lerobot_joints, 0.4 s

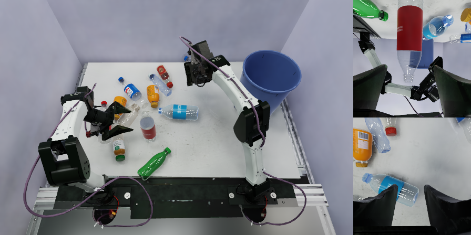R joints 26 125 125 -54 1 10, 477 -68 176, 55 25 -80, 30 -95 -9, 49. L joints 9 86 66 -72 43 -89, 266 210 178, 10 -67 -74, 99 17 -2, 85. Camera -174 15 951, 51 0 -86, -1 -100 0
{"right_j1.pos": 26.4, "right_j2.pos": 124.9, "right_j3.pos": 125.4, "right_j4.pos": -53.9, "right_j5.pos": 1.0, "right_j6.pos": 9.8, "right_grip.pos": 54, "left_j1.pos": 8.8, "left_j2.pos": 85.6, "left_j3.pos": 66.3, "left_j4.pos": -72.5, "left_j5.pos": 42.9, "left_j6.pos": -89.1, "left_grip.pos": 94}

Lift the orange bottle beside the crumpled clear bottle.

{"right_j1.pos": 35.8, "right_j2.pos": 127.6, "right_j3.pos": 108.9, "right_j4.pos": -22.7, "right_j5.pos": 2.7, "right_j6.pos": 34.9, "right_grip.pos": 54, "left_j1.pos": 9.4, "left_j2.pos": 78.0, "left_j3.pos": 61.7, "left_j4.pos": -74.2, "left_j5.pos": 40.3, "left_j6.pos": -104.4, "left_grip.pos": 94}
